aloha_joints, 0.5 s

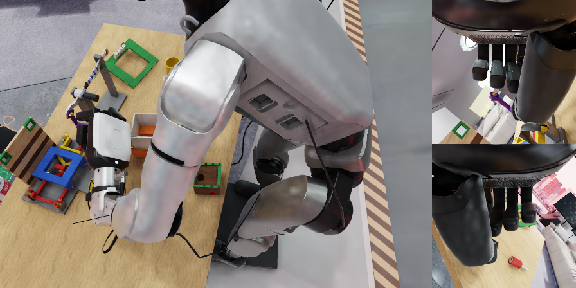R joints 8 -53 55 15 -43 72 -86, 15 -273 203, 36 -43 -83, 76 64 0, 36, tips 6 90 209, -10 174 199, -14 79 131, -32 79 122, -51 87 115. L joints -63 45 -58 38 90 27 73, 297 28 264, 57 -35 -74, 19 94 -30, 27, tips -57 -97 195, -70 -169 185, -50 -79 119, -66 -78 108, -83 -83 96. Camera -54 359 879, 8 -48 -87, -99 -17 0
[-1.095, 0.777, -1.020, 0.658, 1.562, 0.469, 1.280, 0.26, -0.057, -0.097, 0.195, -0.070, -0.169, 0.185, -0.050, -0.079, 0.119, -0.066, -0.078, 0.108, -0.083, -0.083, 0.096, 0.135, -0.934, 0.955, 0.254, -0.745, 1.260, -1.495, 0.34, 0.006, 0.090, 0.209, -0.010, 0.174, 0.199, -0.014, 0.079, 0.131, -0.032, 0.079, 0.122, -0.051, 0.087, 0.115]

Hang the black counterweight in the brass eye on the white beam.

[-1.095, 0.777, -1.020, 0.658, 1.562, 0.469, 1.280, 0.32, -0.057, -0.098, 0.195, -0.070, -0.169, 0.185, -0.050, -0.079, 0.119, -0.066, -0.078, 0.108, -0.083, -0.083, 0.096, 0.119, -0.871, 0.839, 0.379, -0.857, 1.138, -1.436, 0.42, 0.006, 0.090, 0.209, -0.010, 0.173, 0.199, -0.014, 0.079, 0.131, -0.032, 0.079, 0.122, -0.051, 0.087, 0.115]
